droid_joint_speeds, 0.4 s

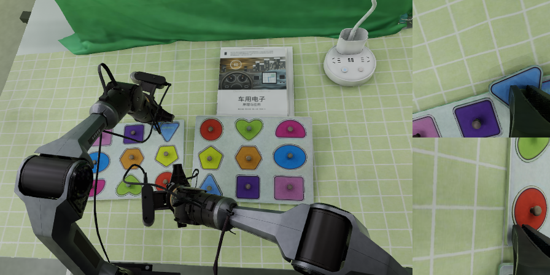R joints 71 128 -92 -23 34 -12, 218 186 20, 34 34 -88, 92 8 39, 4. L joints -7 110 -73 5 41 6, 420 260 40, 28 0 -96, -26 -96 -7, 12. Camera 1 -5 837, 41 13 -90, 6 -99 -12

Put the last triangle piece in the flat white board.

[0.00, 0.00, 0.00, -0.01, 0.01, 0.02, 0.96, -0.08, -0.04, 0.17, 0.00, -0.06, 0.01, 0.93]
